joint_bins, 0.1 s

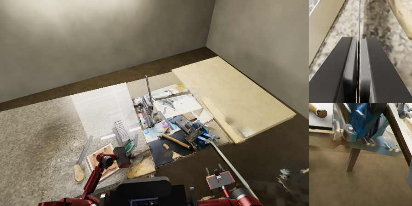R joints 53 -91 77 115 -51 -15 -153, 294 -425 129, 93 2 -36, 13 -95 29, 78. L joints -99 -100 118 -94 -24 71 40, 465 136 33, 28 -66 -70, -92 -39 0, 2. Camera -94 -40 1230, 68 -2 -73, -7 -100 -4

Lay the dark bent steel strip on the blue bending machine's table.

128 128 128 128 128 128 128 251 126 128 129 121 129 135 123 0
